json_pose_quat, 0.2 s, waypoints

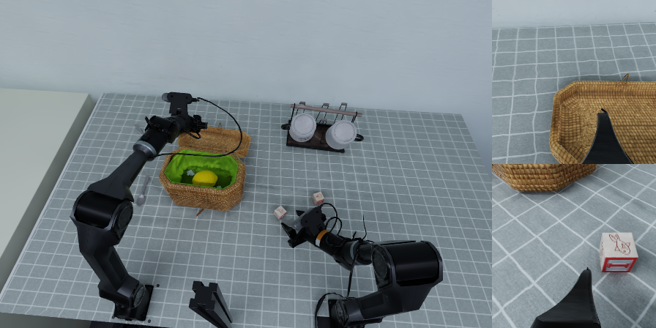R 258 -148 47, 61 58 -54, 69 -73 0, 62. L 517 202 201, 73 -10 -68, -9 -99 5, 43. Camera -96 -22 911, 54 4 -84, 8 -100 1
{"right": {"position": [0.258, -0.148, 0.047], "rotation": [0.177, -0.816, -0.324, -0.444], "gripper": 0.062}, "left": {"position": [0.517, 0.202, 0.201], "rotation": [0.041, 0.915, -0.032, 0.400], "gripper": 0.043}}

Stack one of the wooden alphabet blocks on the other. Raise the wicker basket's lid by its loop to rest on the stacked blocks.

{"right": {"position": [0.259, -0.146, 0.047], "rotation": [0.181, -0.815, -0.324, -0.446]}, "left": {"position": [0.566, 0.168, 0.156], "rotation": [0.036, 0.920, -0.059, 0.385], "gripper": 0.035}}
